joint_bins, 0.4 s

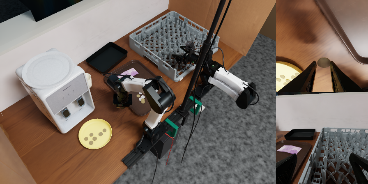R joints -1 1 1 -5 -8 1, 242 -233 188, 99 11 -8, 11 -99 -2, 93. L joints -1 80 46 -49 2 43, 242 248 76, 13 -1 -99, -68 -73 -8, 25. Camera -302 672 1134, 42 -42 -80, -70 -71 1

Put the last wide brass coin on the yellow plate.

128 128 128 128 128 128 255 169 138 136 131 128 170 56
